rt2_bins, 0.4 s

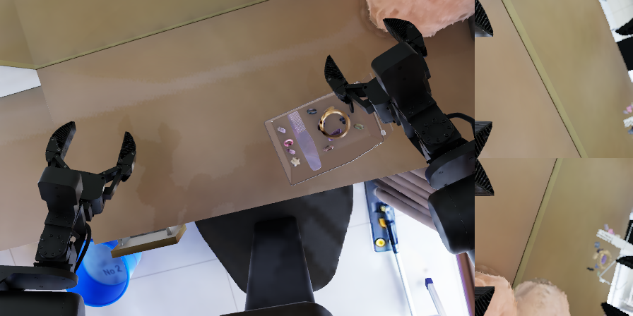R 352 -222 138, 69 18 -70, 37 -92 12, 95. L 297 246 125, 70 -18 -69, -39 -90 -16, 89. Camera 294 -64 855, -13 10 -99, -21 -98 -8

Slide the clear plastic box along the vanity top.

0 121 135 130 112 142 156 45 94 132 118 148 141 101 64
